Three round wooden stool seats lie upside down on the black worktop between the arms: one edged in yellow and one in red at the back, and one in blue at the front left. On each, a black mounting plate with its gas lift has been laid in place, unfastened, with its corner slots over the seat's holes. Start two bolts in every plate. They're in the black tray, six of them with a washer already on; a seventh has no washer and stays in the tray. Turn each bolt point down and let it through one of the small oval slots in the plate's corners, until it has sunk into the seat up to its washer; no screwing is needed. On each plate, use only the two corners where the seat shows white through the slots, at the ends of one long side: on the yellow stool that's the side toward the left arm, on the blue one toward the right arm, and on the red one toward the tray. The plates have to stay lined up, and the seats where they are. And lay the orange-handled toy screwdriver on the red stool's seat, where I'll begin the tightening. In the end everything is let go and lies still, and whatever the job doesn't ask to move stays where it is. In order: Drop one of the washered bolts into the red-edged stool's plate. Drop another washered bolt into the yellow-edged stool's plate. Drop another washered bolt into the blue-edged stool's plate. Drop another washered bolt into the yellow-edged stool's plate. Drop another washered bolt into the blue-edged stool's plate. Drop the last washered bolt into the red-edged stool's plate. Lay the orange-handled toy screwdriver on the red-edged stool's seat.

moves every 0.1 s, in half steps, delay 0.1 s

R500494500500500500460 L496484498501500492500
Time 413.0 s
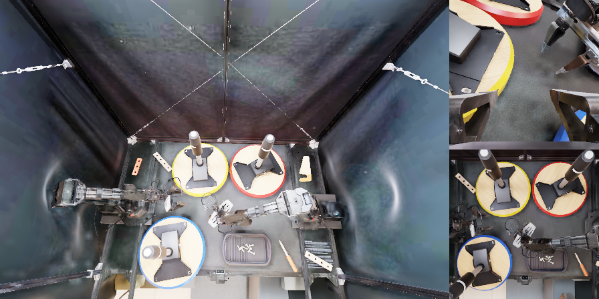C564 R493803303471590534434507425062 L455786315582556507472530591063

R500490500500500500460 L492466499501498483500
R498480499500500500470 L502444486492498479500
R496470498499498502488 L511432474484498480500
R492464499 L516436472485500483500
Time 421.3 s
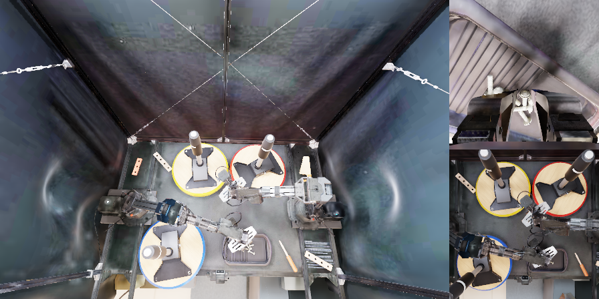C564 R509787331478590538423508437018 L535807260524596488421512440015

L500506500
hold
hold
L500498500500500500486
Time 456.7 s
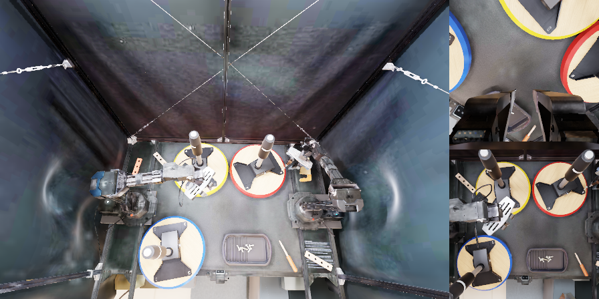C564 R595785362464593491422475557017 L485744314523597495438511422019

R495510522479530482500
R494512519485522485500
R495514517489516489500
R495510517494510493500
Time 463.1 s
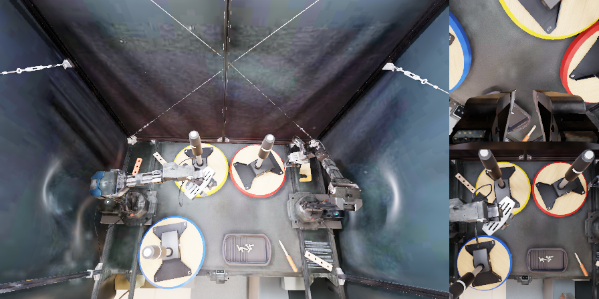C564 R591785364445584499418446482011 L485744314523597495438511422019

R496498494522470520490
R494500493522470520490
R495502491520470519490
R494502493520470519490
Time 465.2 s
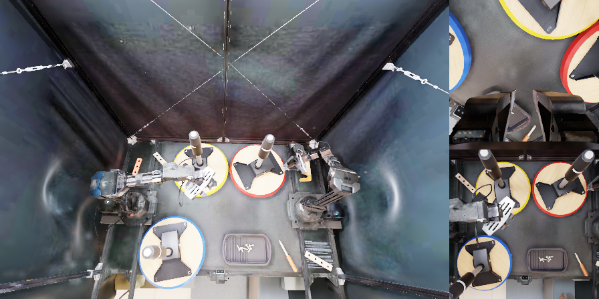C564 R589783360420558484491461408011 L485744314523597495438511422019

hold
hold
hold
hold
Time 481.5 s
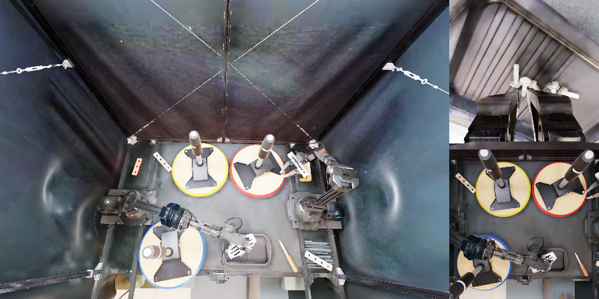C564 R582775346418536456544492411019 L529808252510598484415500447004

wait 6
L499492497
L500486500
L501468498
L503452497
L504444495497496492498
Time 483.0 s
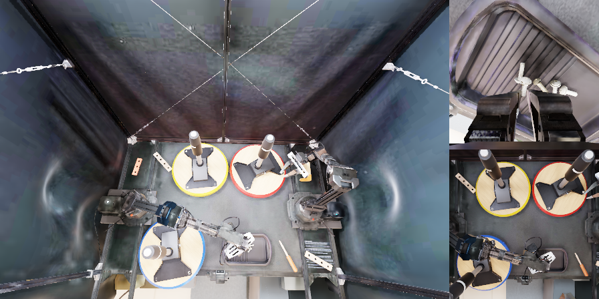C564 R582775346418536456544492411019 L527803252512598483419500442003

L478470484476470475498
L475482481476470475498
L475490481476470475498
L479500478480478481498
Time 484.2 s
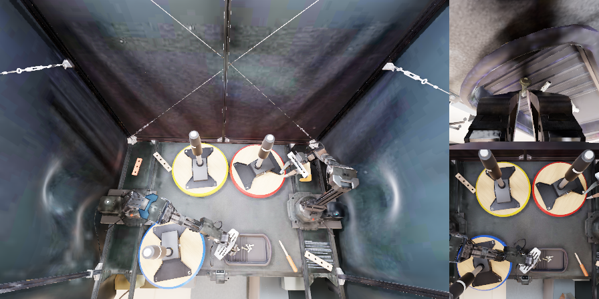C564 R582775346418536456544492411019 L520807251538588472440500420003

L497508492
L496510490
L496508490
L497508492
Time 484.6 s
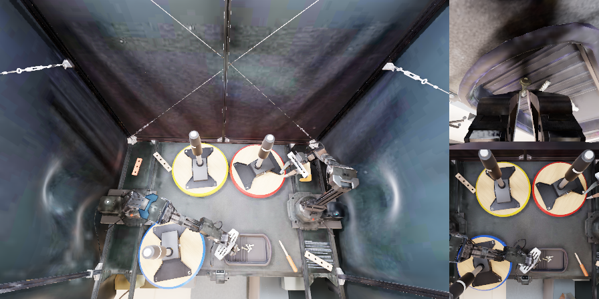C564 R582775346418536456544492411019 L521807250539587471440500420003

L495510491
L494510489
L493512491
L495508491
L495510491
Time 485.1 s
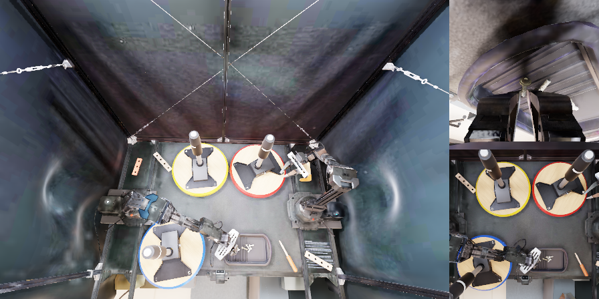C564 R582775346418536456544492411019 L521807250540587471440501420003

L493510495
L492508494
L493508495
L494506493
L493506495
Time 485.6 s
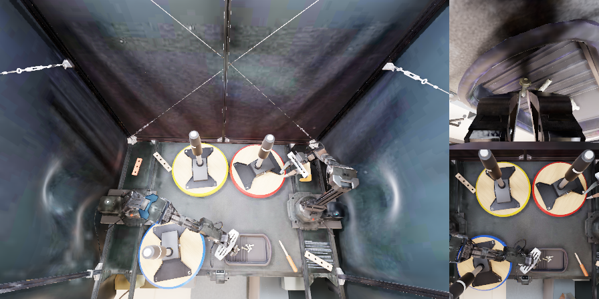C564 R582775346418536456544492411019 L521807250540587471440501420003

L494504498
hold
L500500504
hold
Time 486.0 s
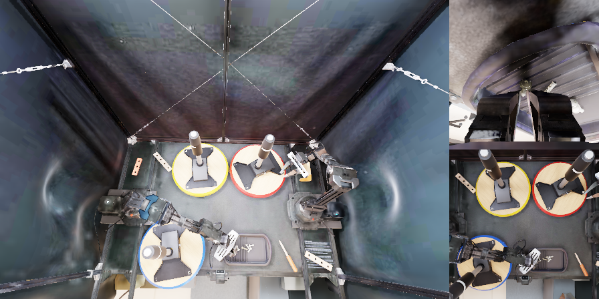C564 R582775346418536456544492411019 L520808249539587471439500420003

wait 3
L501500503500498500516
L504498502498498499516
L504496502498500499511
L506496507
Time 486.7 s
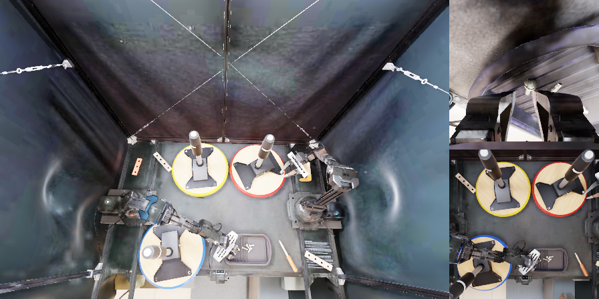C564 R582775346418536456544492411019 L519808248538587470439500421017

L505500509
L506498507
L505498509
L500498511508498508500
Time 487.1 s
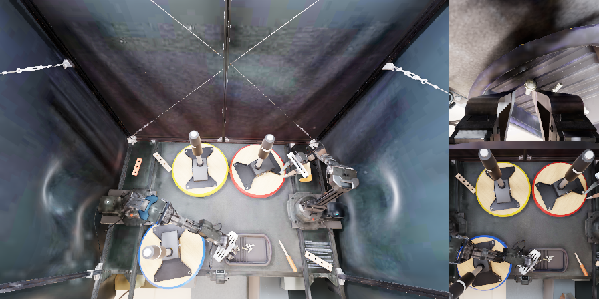C564 R582775346418536456544492411019 L519808248538587470439499421017

L495494513513498516500
L493494512517500520500
L490496509518500523500
L490494504519502521500
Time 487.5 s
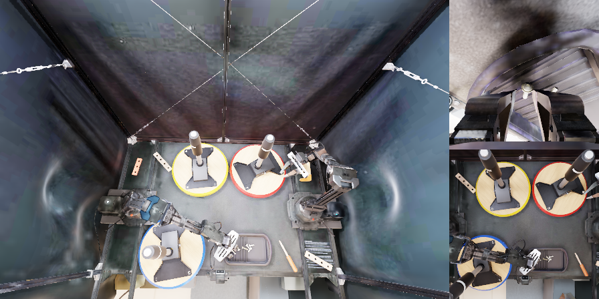C564 R582775346418536456544492411019 L518808250530593477440499420017

L488496503518502523500
L493496497512502514500
L495500491506502507500
L498500488
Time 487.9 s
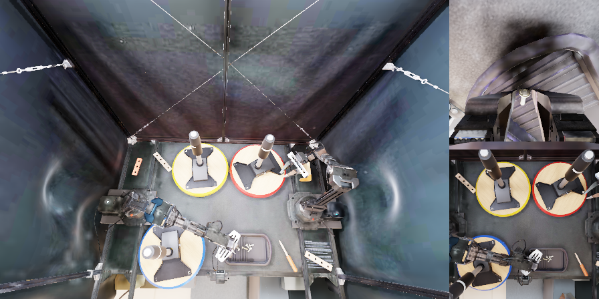C564 R582775346418536456544492411019 L517808252519597485440499420017

L498502490
L499500491
L498502490
L498502490
L500502489
L499500491
L498502490
L498502490
L498502490
L498502490
L498502490
L499500491
L498502490
L498502488
L498502490
L499502491500502500482
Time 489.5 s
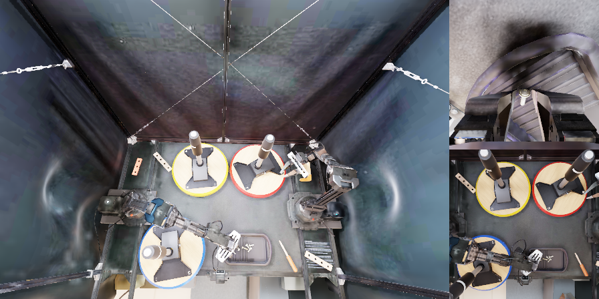C564 R582775346418536456544492411019 L517808252518597486440499420017

L499502491500502500482
L497502488500502500490
L497502486500502500490
L495502487500502500490
L497500488
L497500488
L497502488
L497502488
L497502488
L498500488
L497502488
L498500490
L498502490
L497502488
L497504488
L498500488
L497502488
L497502486
L497502488
L497500488
L497502488
L497502488
L497496488
L497488488
L497472488
L499452487
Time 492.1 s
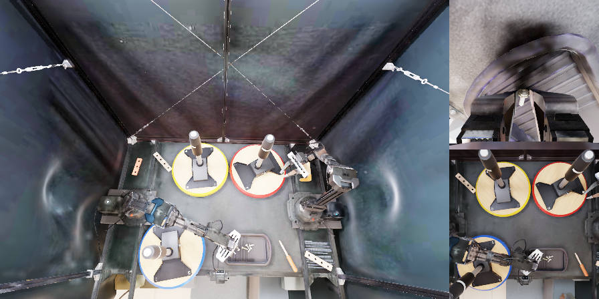C564 R582775346418536456544492411019 L517808253518597486440500420011

L488434503506506500490
L481414520513510499490
L474408537520514500490
L465418542523516501490
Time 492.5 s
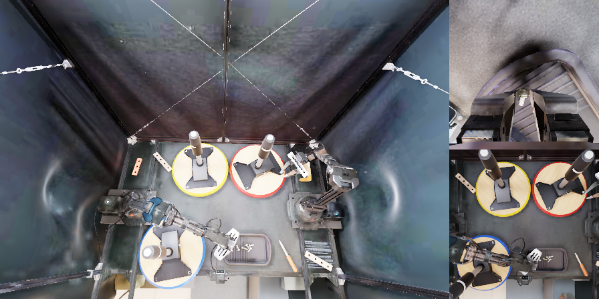C564 R582775346418536456544492411019 L512803257512599492438502422011

L464432543523516503490
L462442545523516503491
L459444550524518504490
L463448545523516503490
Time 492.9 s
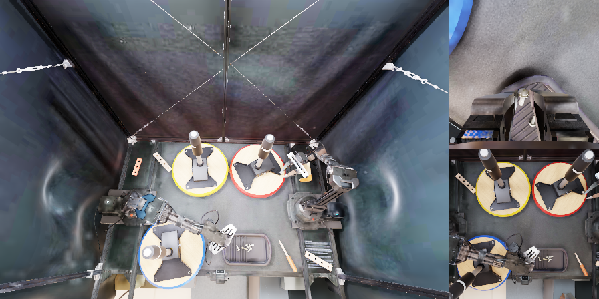C564 R582775346418536456544492411019 L505797266506600506431509428011

L462450549524516504490
L458454554526518505490
L463456545523516503490
L463456547524518504490
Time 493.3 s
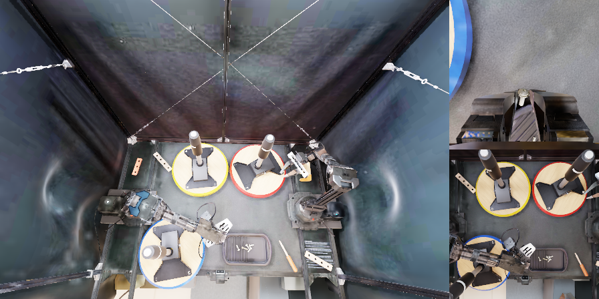C564 R582775346418536456544492411019 L497793277501598521424515437011

L458458552526518505490
L463462545524516504490
L467464542523516503490
L469468537520516504490
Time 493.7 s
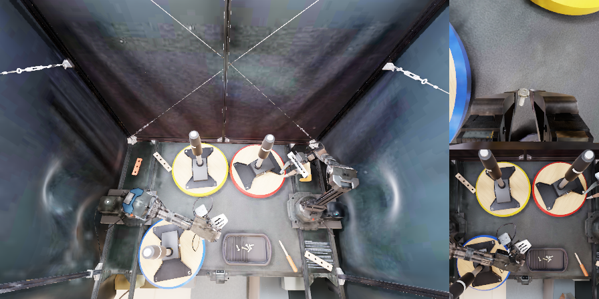C564 R582775346418536456544492411019 L490789287498593536418519445011

L473468532518514503490
L478472526515512500490
L485474515512510498490
L488476512509510499490
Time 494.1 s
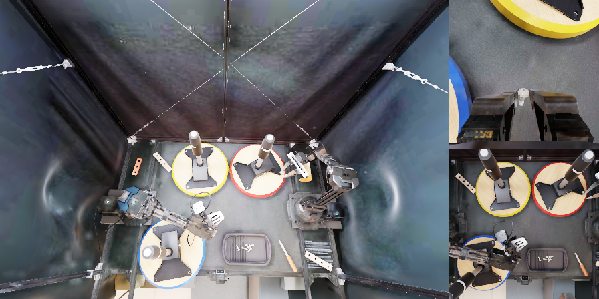C564 R582775346418536456544492411019 L485787294496589545415521452011

L491478507507510499490
L491480507507508499490
L493480506507508499490
L493478506507508499490
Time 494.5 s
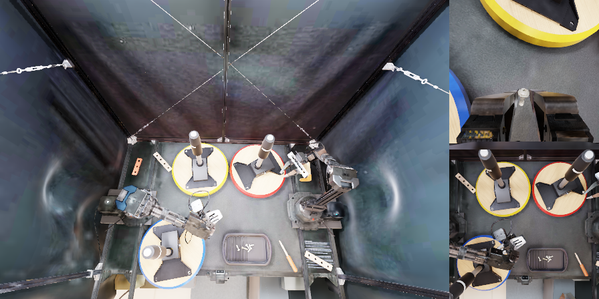C564 R582775346418536456544492411019 L483787297496587549413521455011

L494478504507508499490
L496480500505508498490
L499482497503508497490
L502482494502506496490
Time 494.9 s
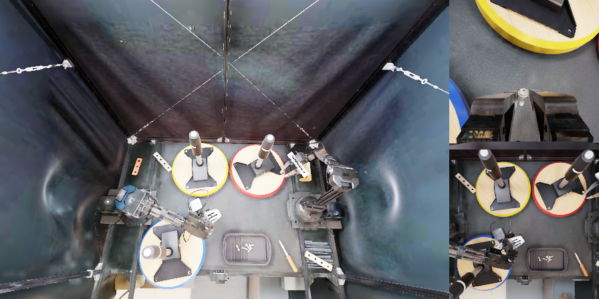C564 R582775346418536456544492411019 L481786299495585553412521458011

L503482493500504496490
L506482492500504496490
L506484492500504496490
L506484492500504496490
L505486493500504496490
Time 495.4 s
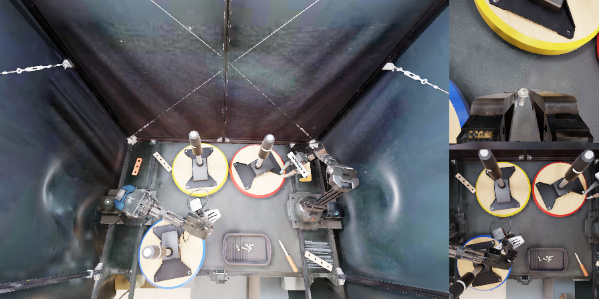C564 R582775346418536456544492411019 L481785299496585553412522459011

L504490495
L503494497
hold
hold
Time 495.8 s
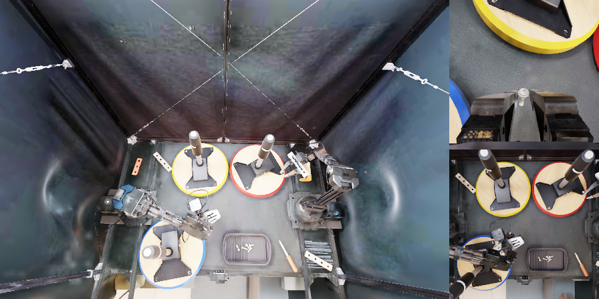C564 R582775346418536456544492411019 L481784298498585553411523460011

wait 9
L487490516502500501490
L474484535506498502490
L457482556513492510490
L446486571518488514490
L441488577522486516490
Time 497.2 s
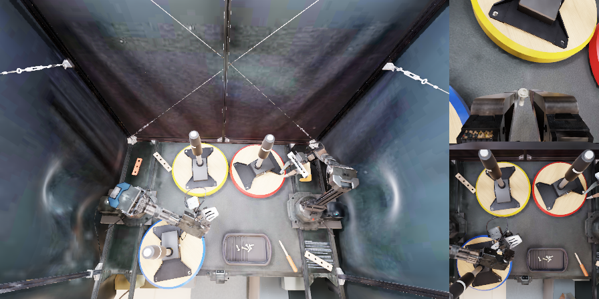C564 R582775346418536456544492411019 L478780302497583556412524460011

L440492579525484519490
L439496578528482521490
L446498566525484517490
L449502565525482517490
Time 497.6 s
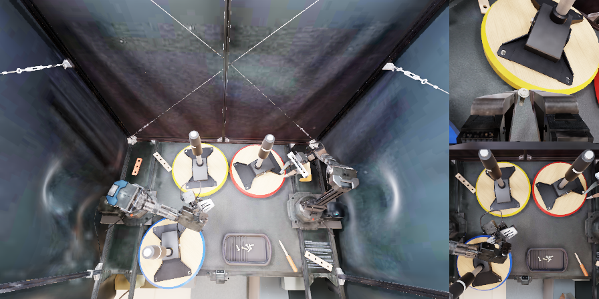C564 R582775346418536456544492411019 L470777314485573566413522456011

L444506570528480521490
L451508560523484518490
L456518553523486518490
L458526547523486518490
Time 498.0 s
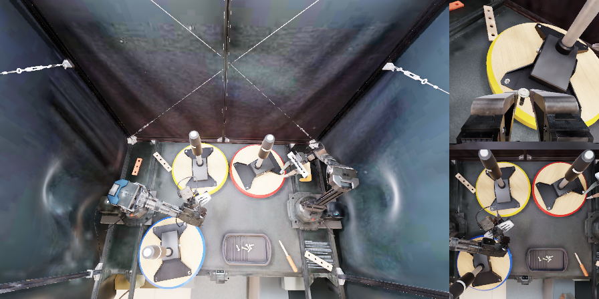C564 R582775346418536456544492411019 L462776325474561574415522452011

L459528546520486519490
L461524540516488518490
L469526532513490514490
L475528522511492511490
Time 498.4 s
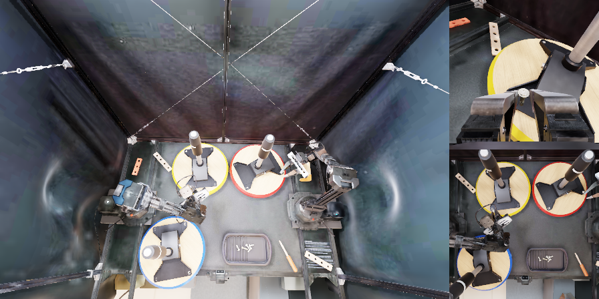C564 R582775346418536456544492411019 L458779330466553578417522449011

L478530517507494509490
L480528516505496509490
L480528516505494509490
L480528516507494509490
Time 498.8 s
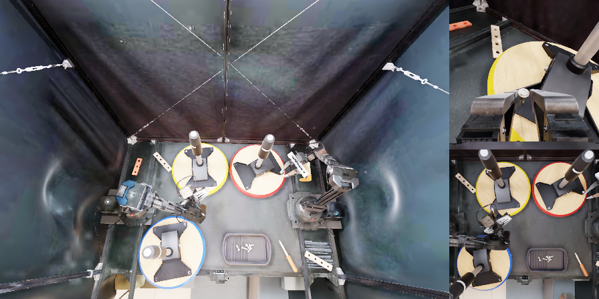C564 R582775346418536456544492411019 L457782332464550579417522448011

L480526516507494509490
L483520515505496509490
L485516511503498508490
L485514509501498507490
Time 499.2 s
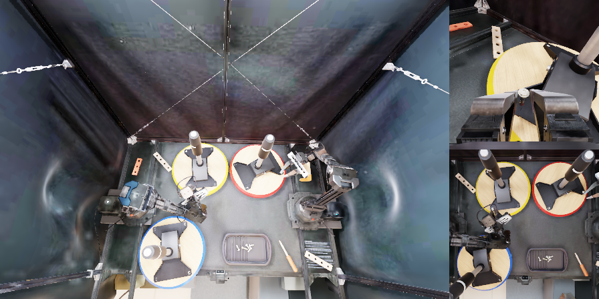C564 R582775346418536456544492411019 L456784333462548579418522448011

L486512507502496505490
L484514506501496507490
L483512508501496507490
L487508505
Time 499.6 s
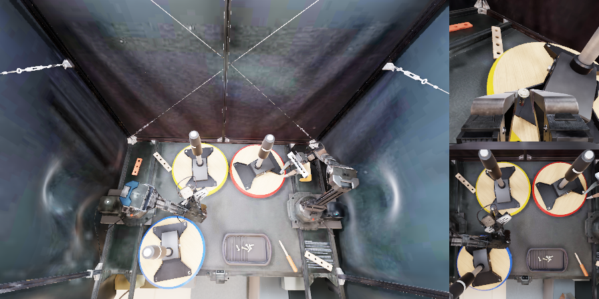C564 R582775346418536456544492411019 L455785334461547579417521447011

L492506503
L496504500
hold
hold
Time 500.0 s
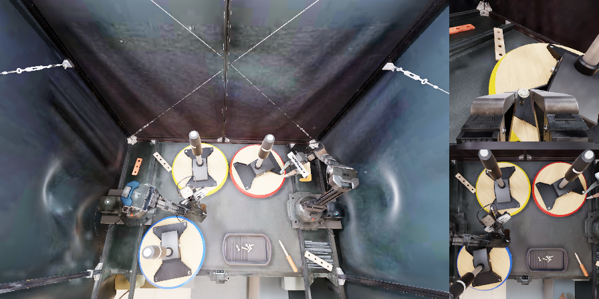C564 R582775346418536456544492411019 L455785334460546579418520447011

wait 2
L499504502503500503490
L495510502504500506490
L496510500504500506490
L497510501504500506490
L497512503504500506490
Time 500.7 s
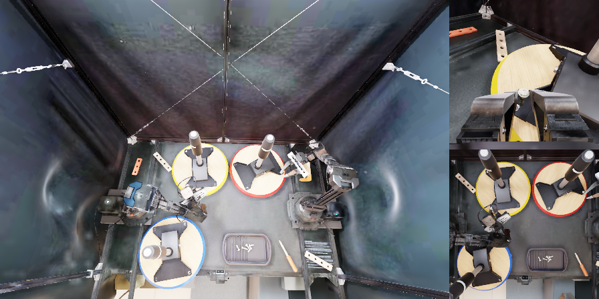C564 R582775346418536456544492411019 L453787334458544579418518446011

L499510502502502505490
L499510502
L497508501500500504490
L500506500
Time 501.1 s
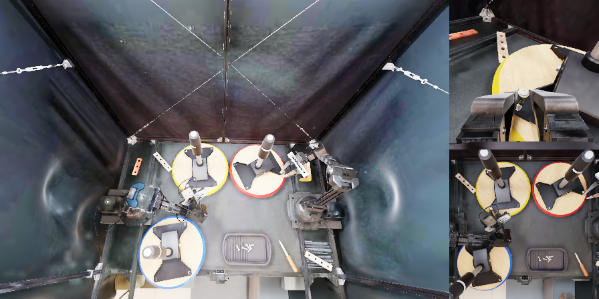C564 R582775346418536456544492411019 L453789334456541580417516446011

hold
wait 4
L501502498
L500506500501500503490
L498510499500500504490
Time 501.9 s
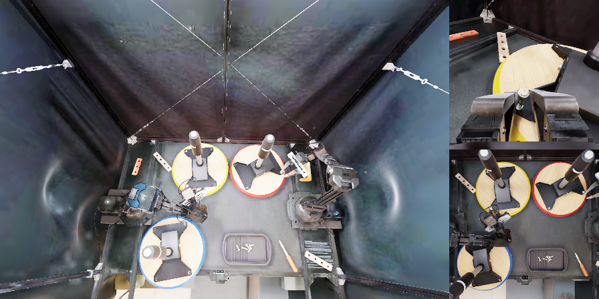C564 R582775346418536456544492411019 L452790334455540580417515446011

L499510502
L500508500500502504490
L500508500
L500508500500502504490
